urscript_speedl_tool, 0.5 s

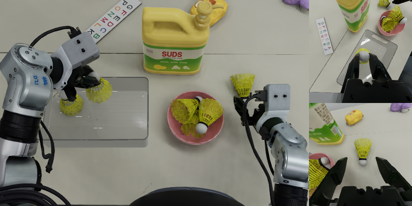R 231 690 296, -18 53 83, 98 19 9, 68. L -127 586 299, 52 81 27, 47 -1 -88, 20. Camera 742, 0 92 38, 100 0 0

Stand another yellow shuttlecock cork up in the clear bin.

speedl(in_tool([0.000, 0.001, 0.000, 0.00, 0.00, 0.00]), a=5) # right
rq_move(41) # right
speedl(in_tool([0.001, 0.000, 0.000, 0.00, 0.00, 0.00]), a=5) # left
rq_move(214) # left
